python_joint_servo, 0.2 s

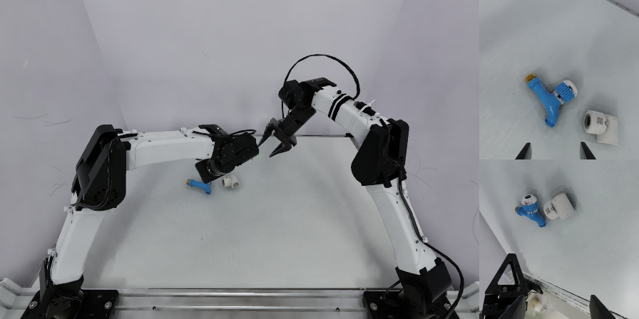R joints 27 138 144 -81 -36 46, 408 -81 194, -9 61 -79, -27 -78 -57, 50. L joints -54 126 109 -66 -44 -86, 360 106 143, 61 34 -72, 55 -83 8, 39. Camera -186 7 653, 76 0 -65, 0 -100 1
right.servo_j([0.477, 2.416, 2.505, -1.407, -0.626, 0.800])
right.gripper.move(0.050)
left.servo_j([-0.943, 2.197, 1.902, -1.146, -0.761, -1.507])
left.gripper.move(0.039)

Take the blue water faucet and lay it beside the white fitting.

finish()
